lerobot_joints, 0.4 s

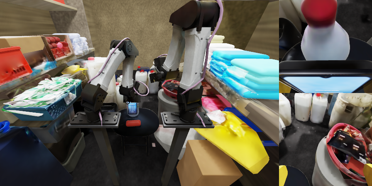R joints 20 100 22 50 28 -4, 373 -146 819, 89 -17 -41, -6 -96 27, 94. L joints -28 145 42 52 -21 -22, 368 70 614, 69 3 -72, 3 -100 -1, 81. Camera -320 2 1114, 85 1 -53, 1 -100 0
{"right_j1.pos": 20.3, "right_j2.pos": 99.8, "right_j3.pos": 21.8, "right_j4.pos": 50.2, "right_j5.pos": 27.7, "right_j6.pos": -3.5, "right_grip.pos": 99, "left_j1.pos": -27.9, "left_j2.pos": 144.5, "left_j3.pos": 41.8, "left_j4.pos": 52.5, "left_j5.pos": -20.8, "left_j6.pos": -22.3, "left_grip.pos": 86}

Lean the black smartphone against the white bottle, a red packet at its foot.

{"right_j1.pos": 20.3, "right_j2.pos": 99.8, "right_j3.pos": 21.8, "right_j4.pos": 50.2, "right_j5.pos": 27.7, "right_j6.pos": -3.5, "right_grip.pos": 100, "left_j1.pos": -29.9, "left_j2.pos": 153.1, "left_j3.pos": 44.2, "left_j4.pos": 59.1, "left_j5.pos": -24.8, "left_j6.pos": -25.0, "left_grip.pos": 43}
